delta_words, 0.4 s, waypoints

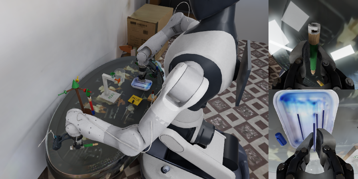R 65 896 1041, 0 100 -4, -37 -4 -93, 3. L -317 898 474, -15 99 0, -22 -4 97, 15. Camera 958, 0 69 72, 100 0 0

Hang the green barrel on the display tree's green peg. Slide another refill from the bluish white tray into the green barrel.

R left 38 up 68 near 59 tipnear 18 cw 18 close 3 L right 55 up 36 away 68 tipaway 11 cw 15 tipleft 19 close 15
